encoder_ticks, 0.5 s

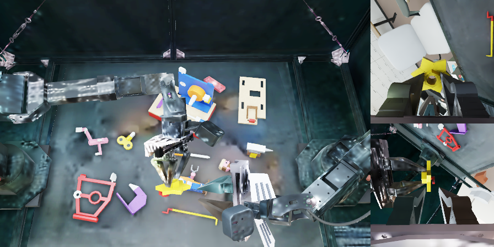R joints 38 -12 26 -69 51 47, -135 -65 287, 21 88 -43, -80 -9 -59, 23. L joints 8 23 -20 -54 91 33, -97 -1 268, -81 -6 -58, 54 -45 -71, 26. Camera -313 -21 961, 45 -1 -89, -1 -100 1
2483,1911,2342,1268,2623,2587,23,2142,2308,1819,1434,3086,2425,26

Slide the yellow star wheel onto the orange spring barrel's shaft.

2476,1912,2335,1257,2620,2596,22,2142,2308,1819,1434,3086,2425,0
